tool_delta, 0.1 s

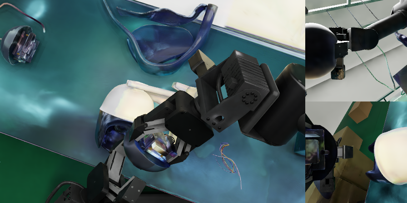R -8 695 52, -69 56 -47, 73 53 -43, 70. L -20 703 44, 67 -41 62, -15 74 66, 107. Camera 920, 0 98 19, 100 0 0

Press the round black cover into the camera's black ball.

R500500500500500500459 L500499509501500500500
